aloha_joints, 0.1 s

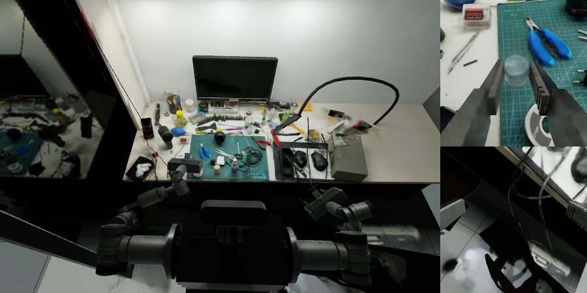R joints 114 -60 -73 -141 44 130 -19, 312 -398 131, 57 0 -82, 49 -80 34, 92. L joints -114 -76 155 -113 15 87 -60, 543 217 90, 75 -6 -66, -9 -100 -1, 22. Camera -147 21 1200, 57 3 -82, 3 -100 -1
[-1.991, -1.323, 2.700, -1.972, 0.262, 1.515, -1.054, 0.24, 1.992, -1.040, -1.278, -2.460, 0.760, 2.263, -0.323, 1.00]

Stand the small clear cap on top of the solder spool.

[-1.958, -1.174, 2.767, -2.095, 0.158, 1.352, -0.965, 0.00, 1.992, -1.040, -1.278, -2.460, 0.760, 2.263, -0.323, 1.00]
